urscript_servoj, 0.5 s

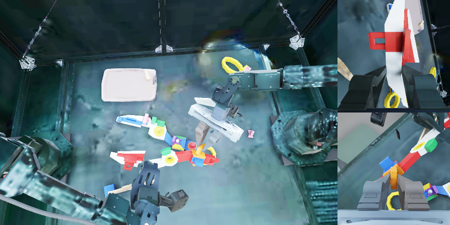R joints -17 -3 25 50 63 100, -39 -75 186, -60 38 -70, 67 71 -20, 11. L joints -31 21 2 40 94 -18, -71 93 152, 75 -3 -67, 61 -35 71, 24. Camera -168 27 795, 37 -3 -93, -9 -100 -1
servoj([-0.2902, -0.0469, 0.4341, 0.8765, 1.1003, 1.7398]) # right
rq_move(206) # right
servoj([-0.5336, 0.3665, 0.0406, 0.7023, 1.6356, -0.3119]) # left
rq_move(145) # left

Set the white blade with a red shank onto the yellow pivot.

servoj([-0.2680, -0.0391, 0.4193, 0.8482, 1.1036, 2.8019]) # right
rq_move(223) # right
servoj([-0.5336, 0.3665, 0.0406, 0.7031, 1.6353, -0.3094]) # left
rq_move(204) # left
